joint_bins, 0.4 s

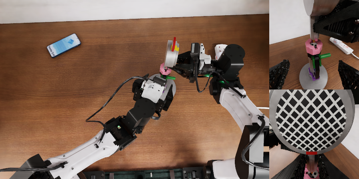R joints -3 92 51 37 -81 -6, 362 -99 276, 21 98 -1, 98 -21 4, 18. L joints -54 82 44 22 -24 -6, 311 -62 231, 84 -47 -26, -49 -87 0, 88. Camera 33 24 906, 35 0 -94, -4 -100 -1

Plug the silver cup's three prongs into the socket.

128 128 128 129 128 128 9 128 128 128 128 128 128 238
